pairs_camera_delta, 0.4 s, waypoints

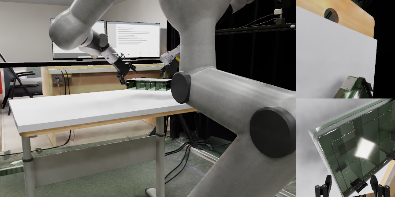R 94 -93 1332, -43 75 51, -68 -64 36, 69. L -86 -102 1337, 51 57 64, 52 -80 30, 69. Camera 228, -1 -98 -18

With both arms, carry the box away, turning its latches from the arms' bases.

R: position x=-40 y=-37 z=+96 rotation rx=+1.8 ry=-22.0 rz=-2.3 | L: position x=-7 y=-16 z=+24 rotation rx=+0.7 ry=-20.9 rz=-5.3 grip=-1
